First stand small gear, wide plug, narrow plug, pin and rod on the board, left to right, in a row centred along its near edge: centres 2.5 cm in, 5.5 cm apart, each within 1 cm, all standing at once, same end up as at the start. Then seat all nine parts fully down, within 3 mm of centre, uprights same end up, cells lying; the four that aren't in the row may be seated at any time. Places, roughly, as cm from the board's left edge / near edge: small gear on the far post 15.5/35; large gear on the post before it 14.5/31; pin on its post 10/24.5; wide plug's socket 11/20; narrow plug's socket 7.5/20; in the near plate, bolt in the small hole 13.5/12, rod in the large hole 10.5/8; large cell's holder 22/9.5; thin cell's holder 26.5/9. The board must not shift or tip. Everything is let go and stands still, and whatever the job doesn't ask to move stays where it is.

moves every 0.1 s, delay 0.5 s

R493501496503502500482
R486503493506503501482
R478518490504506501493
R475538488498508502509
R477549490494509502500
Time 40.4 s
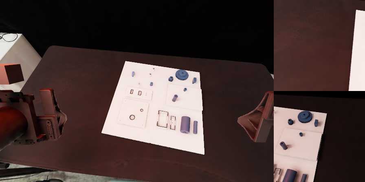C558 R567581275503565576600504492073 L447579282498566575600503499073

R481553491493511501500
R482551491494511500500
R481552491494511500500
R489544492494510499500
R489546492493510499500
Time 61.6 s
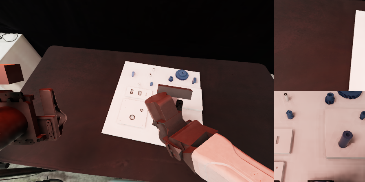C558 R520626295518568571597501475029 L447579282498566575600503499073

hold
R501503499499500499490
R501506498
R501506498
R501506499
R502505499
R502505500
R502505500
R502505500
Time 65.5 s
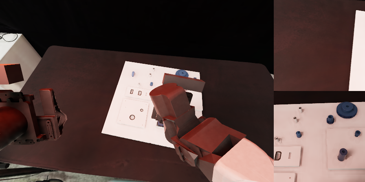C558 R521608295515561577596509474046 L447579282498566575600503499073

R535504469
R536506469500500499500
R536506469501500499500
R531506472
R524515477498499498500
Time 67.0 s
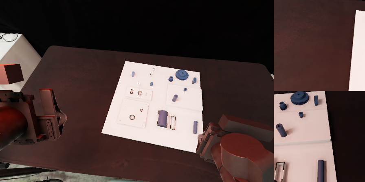C558 R549614273521559578595508469032 L447579282498566575600503499073

R504516491497501498500
R503514491497500498500
R503511491497500499500
R503510492
R503510492
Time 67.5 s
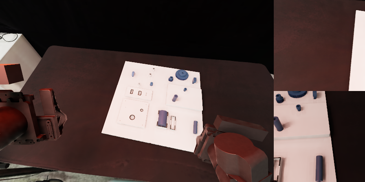C558 R549619273522561576595505468032 L447579282498566575600503499073

R503510492
R503510492
R503510492
R503510492
R503508493
R501504496
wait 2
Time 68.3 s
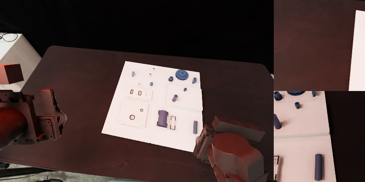C558 R549620272522562575595504468032 L447579282498566575600503499073

hold
R501493513502500500500
R502486526503499501500
R502483531504499501500
R503479541504498501500
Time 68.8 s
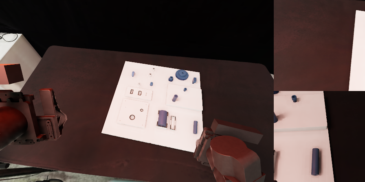C558 R550622271523563574595503468032 L447579282498566575600503499073

R505480547504497501500
R505485542502497500500
R504490536501496499500
R503494532502496500500
R502503522501497500500
R501509510
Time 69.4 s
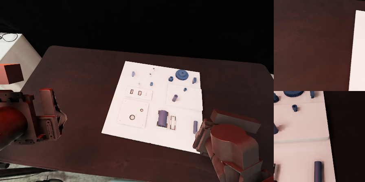C558 R551620281523562575594505467032 L447579282498566575600503499073

R500511503499498499500
R501513498
R501518494496499498500
R502517493496500498500
R502511496
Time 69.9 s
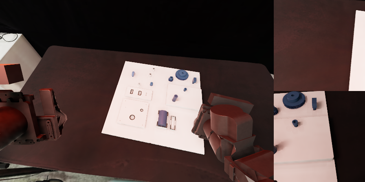C558 R552622289522562575595505468032 L447579282498566575600503499073

R501509498
R500509500
R500512498
R500513497
R500510497
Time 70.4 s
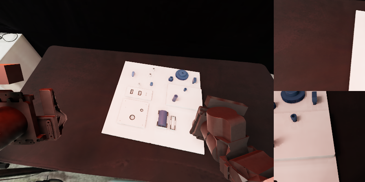C558 R552626288523563574595504468032 L447579282498566575600503499073

R500507499
R500504499
R500503499
R500503499
R500503500
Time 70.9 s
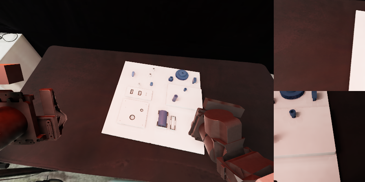C558 R552629288523563574595504468032 L447579282498566575600503499073

R501503499
R501503499
R500503499
R501503500
R501502500
R500502500
R500502500
R501503499
R500502500
R500503499
R500502500
R501502500
R501502500
R501502500
R501502500
R501502500
R500502500
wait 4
R500500500501500500468
R500500500501500500468
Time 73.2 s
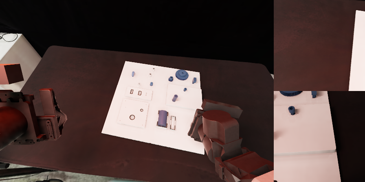C558 R552630288523564574595503468032 L447579282498566575600503499073

R500500499500500500483
R500501498499500500491
R500501499499500500491
R500501499500500500491
hold
hold
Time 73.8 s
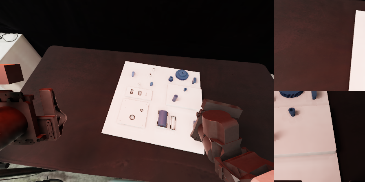C558 R552630288524563574594503467010 L447579282498566575600503499073

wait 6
R500492500502500501491
R500484502504500501491
R500477503506500502491
R499470505508500502491
R495454509509499503491
R491442513509499503491
R476450518505497502491
R461459524504496503491
R464474519502496503491
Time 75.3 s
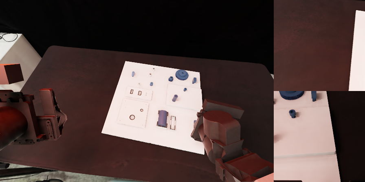C558 R552627289523560576594505467010 L447579282498566575600503499073

R465485515500497502491
R465486513499497502491
R465481515502497503491
R471484516503499503491
R479493514503501502491
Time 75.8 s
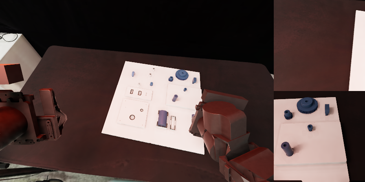C558 R542616291518561577596506473010 L447579282498566575600503499073

R489503508501502501491
R496505504500502500491
R500502504
R501502503501501500491
R502506500
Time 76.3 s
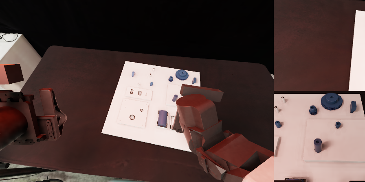C558 R531617292515565575597505477010 L447579282498566575600503499073

R503509498498501499491
R503509497
R502508498498501499491
R503507498
R502505500
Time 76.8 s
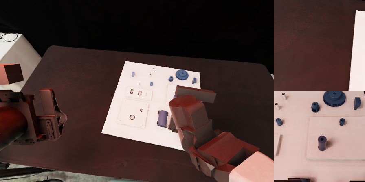C558 R530620292515565575597505476010 L447579282498566575600503499073

R501503500
hold
R500500502
R500500502
R500500502
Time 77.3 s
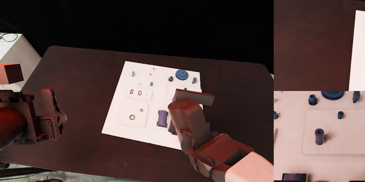C558 R531623290516567573597503475010 L447579282498566575600503499073

R500500502
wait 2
R500499502
R500498502
R500498501
R500498501
R500498501
R500498502
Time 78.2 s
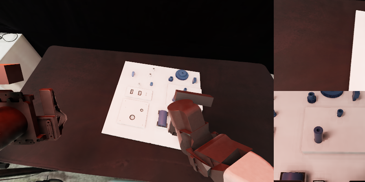C558 R531624290517567573597503475010 L447579282498566575600503499073

R500498501
R500498501
R500498501
R500498501
R500498501
R500498501
R500498501
R500498501
R500498501
R500498501
R499500502
R498502503
R498504504
R498506504
R498508502499500499491
R499509501498500499491
R499509500
R499508500498500499491
R499508500
R500509500498500499491
R500511499497500498491
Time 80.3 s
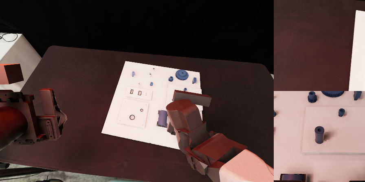C558 R531626291517567572597502475010 L447579282498566575600503499073

R500500500500500500491
hold
hold
hold
R500506499498500499491
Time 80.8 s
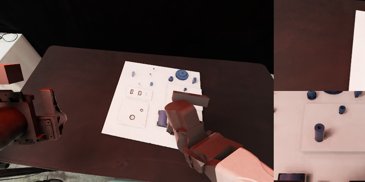C558 R531627291518567572597502475010 L447579282498566575600503499073

R501510498497500499491
R501510498497500499491
R500510498
R500510499
R500510500498500499491
R500510501
R501510501
R502508500
R502509499
R502512498497500498491
R503512498497500498491
R503512496496500498491
R504514495495500498491
R504515495495500497491
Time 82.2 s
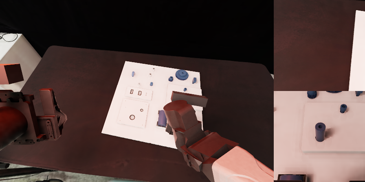C558 R530628292518567572597502474010 L447579282498566575600503499073

R504515495495500497491
R504515495495500497491
R504515495495500497491
R504514495495500497491
R504514495495500497491
R504515495495500497491
R504515495495500497491
R504514495495500497491
R502505498498500499491
R499495501501500501491
R500495501501500501514
R500495500501500500514
R498488503503500502513
R497481505506500503500
R496473507508500504500
R496466507509500505500
R499453508508499504500
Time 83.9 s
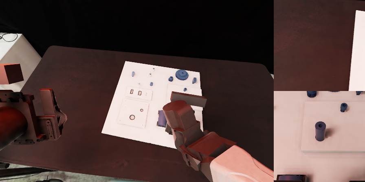C558 R530629292518567572597502474026 L447579282498566575600503499073

R501442510506498503500
R505447523503494501500
R507453537503490500500
R513468543503487498511
R513484543501485497511
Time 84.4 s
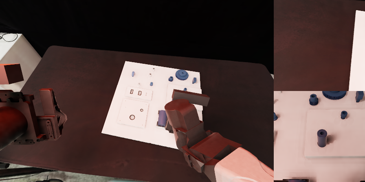C558 R530624293517564575596505474022 L447579282498566575600503499073

R511496541500483496505
R506498531500485497500
R506493532502484498500
R507490537503483498500
R510490545504482498500
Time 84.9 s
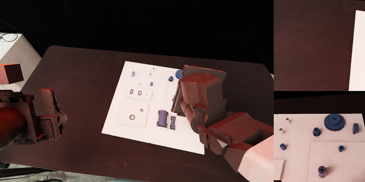C558 R534609305512561578598506480034 L447579282498566575600503499073

R508493532503486498500
R507495531502485498500
R507495535502484498500
R508495535502485499500
R507507526501488499500
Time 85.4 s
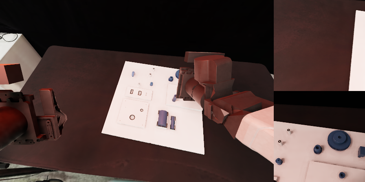C558 R539609319502560580600504494032 L447579282498566575600503499073

R501516518500489499500
R496514512499491499500
R495514505498494499500
R496510502499496499500
R496509500499497499500
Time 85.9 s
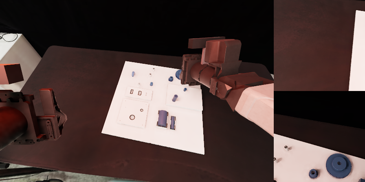C558 R544609331493558581600503507032 L447579282498566575600503499073

R497512499498498499500
R498516497497498499500
R498519496496498499500
R497520495496499499500
R497521494496499499500
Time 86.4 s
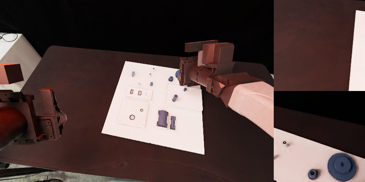C558 R543614332489560579599503511032 L447579282498566575600503499073

R496523493495499499500
R495521493495498499500
R496519493496498499500
R496516494496499500500
R497515494497499500500
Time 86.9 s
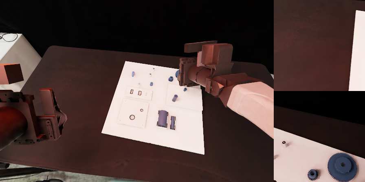C558 R543616332489560579599503511032 L447579282498566575600503499073

R497513495497499500500
R497513495497499500500
R497512495497499500500
R497512495497499499500
R497512495497499499500
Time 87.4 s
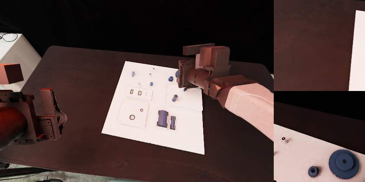C558 R543618332489561578599503511032 L447579282498566575600503499073

R497512495497499500500
R497512495497499500500
R497512495497499499500
R497512495497499500500
R497512495497499500500
R497512495497499500500
R497512495497499499500
R497512495497499500500
R497511496497499500500
R497511496497499500500
R497510496497499500500
R497510496497499500500
R497510496
R498510496
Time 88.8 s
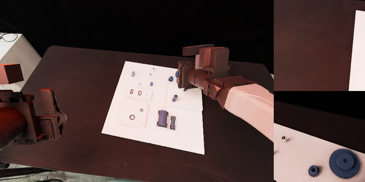C558 R543618331489562578599503511032 L447579282498566575600503499073

R497510496
R497510496
R497510496
R494492508500498500500
R490474519502497500500
R486455532505496500500
R483438541508495501500
R484444538509495501500
R485460532507495501500
R490498517502496499500
R494526508499497499500
R496540502497498499500
R498547497495499498500
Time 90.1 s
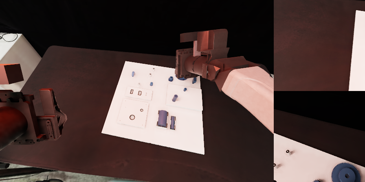C558 R539606341488561578599503513032 L447579282498566575600503499073

R499547497496499499500
R499541497497500499500
R499529497
R499523497
R498519498498500499500
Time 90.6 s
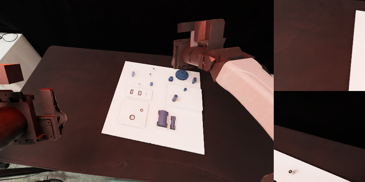C558 R538610346487559579599504514032 L447579282498566575600503499073

R498520498
R498519498
R499518497
R500517497497501499500
R500516498
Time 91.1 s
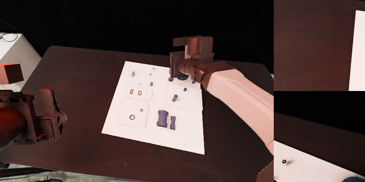C558 R537621345487561578599504514032 L447579282498566575600503499073

R499516498
R499515498
R499512498
R500510498
R500509499
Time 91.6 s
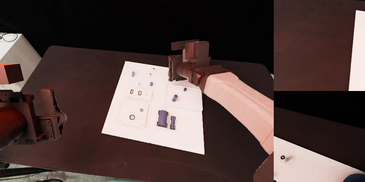C558 R537625345487562577599503513032 L447579282498566575600503499073

R500508499
R500508499
R500507499
R500507499
R500507499
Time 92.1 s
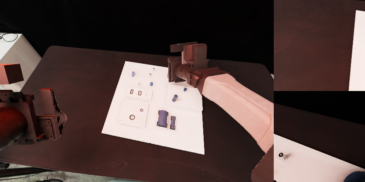C558 R537627345488563577599503513032 L447579282498566575600503499073

R500506499
R499505499
R499503499
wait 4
R500488501502500501500
R499476502504500501500
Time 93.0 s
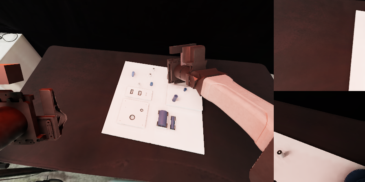C558 R537629344488563576599503513032 L447579282498566575600503499073

R499468503506500501500
R499459503508500501500
R495438502510498501500
R492418501511495502500
R492420503511496502500
R493427508513496502500
R489434496512494502500
R484439482510492501500
R479440470509490501500
R480445476508491501500
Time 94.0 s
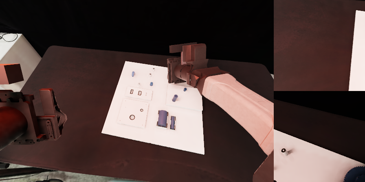C558 R536623343488563576599503513032 L447579282498566575600503499073

R479452474507490501500
R479459470506490501500
R482466473505490500500
R485481481503493500500
R490494488501496500500
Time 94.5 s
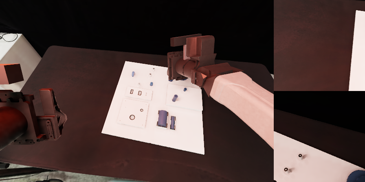C558 R531611337483559579598503519032 L447579282498566575600503499073

R495502491500498500500
R498503494500499500500
R499502498500500500500
R499503499
R499505500499500500500
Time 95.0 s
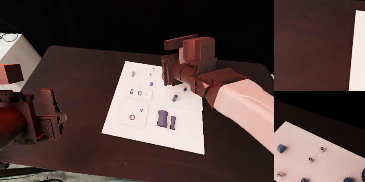C558 R525610328478560577597503525032 L447579282498566575600503499073

R499509499
R500509499
R500508499498500500500
R500507499
R499506500499500500500
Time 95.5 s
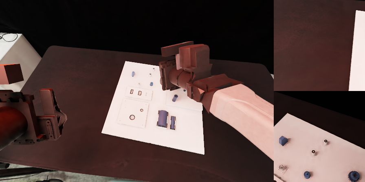C558 R525613327478561576597503526032 L447579282498566575600503499073

R499505500
R499502500
hold
hold
hold
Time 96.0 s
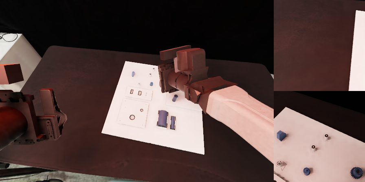C558 R525618326478563575597503526032 L447579282498566575600503499073

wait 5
R509483513502501500500
R518467526504502501500
R529453541506505501500
R539443551508507501500
R543450549508508501500
R540462543507507500500
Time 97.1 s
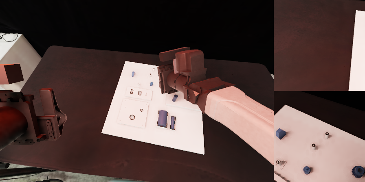C558 R525619326478564574597503526032 L447579282498566575600503499073

R526479527504503499500
R517504515501502499500
R513522508499502499500
R514532506498502499500
R510544501496502499500
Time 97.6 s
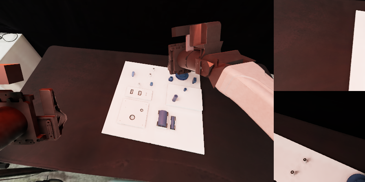C558 R535603342485560579599503516032 L447579282498566575600503499073

R507548498495501499500
R504544497496501499500
R504531498497501499500
R504522499
R504517500
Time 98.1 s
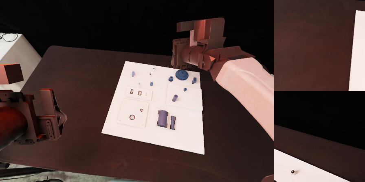C558 R537609346486559580599503515032 L447579282498566575600503499073

R503517499498501500500
R503517498497501500500
R502516499
R501515499
R500515499498501499500
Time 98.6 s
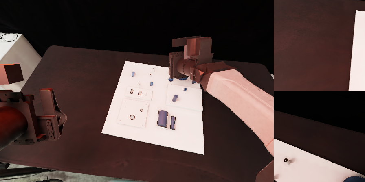C558 R537621345487561578599503514032 L447579282498566575600503499073

R500515498
R499515498
R499512498
R500509499
R501507499
